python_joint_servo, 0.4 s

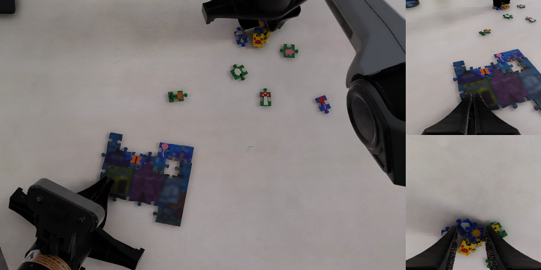R joints 20 138 -110 1 67 2, 443 -134 14, -1 1 -100, 30 -95 -1, 29. L joints -73 120 -17 -45 -70 -5, 214 64 12, 78 -38 -50, -44 -90 -1, 1. Camera 19 -10 831, 31 -6 -95, -1 -100 6
right.servo_j([0.352, 2.410, -1.921, 0.010, 1.164, 0.038])
right.gripper.move(0.029)
left.servo_j([-1.274, 2.090, -0.301, -0.781, -1.214, -0.092])
left.gripper.move(0.001)

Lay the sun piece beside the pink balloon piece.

right.servo_j([0.349, 2.415, -1.926, 0.012, 1.169, 0.034])
right.gripper.move(0.013)
left.servo_j([-1.272, 2.089, -0.296, -0.774, -1.206, -0.092])
